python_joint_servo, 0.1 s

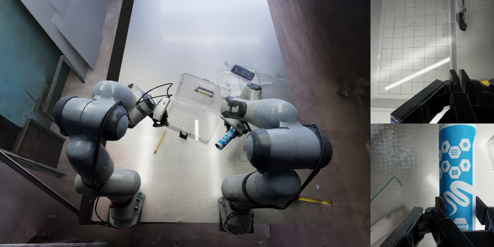R joints -1 -5 2 -151 9 132 36, 352 -265 112, -25 12 -96, 67 74 -8, 48. L joints 2 9 -15 -145 -51 144 -36, 412 111 77, -9 -50 -86, -93 35 -10, 9. Camera -169 -17 1214, 46 1 -89, 5 -100 1
right.servo_j([-0.021, -0.095, 0.033, -2.644, 0.157, 2.300, 0.636])
right.gripper.move(0.048)
left.servo_j([0.029, 0.152, -0.256, -2.534, -0.894, 2.505, -0.632])
left.gripper.move(0.009)

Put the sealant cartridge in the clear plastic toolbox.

right.servo_j([0.038, -0.090, 0.133, -2.536, 0.257, 2.196, 1.143])
right.gripper.move(0.008)
left.gripper.move(0.000)
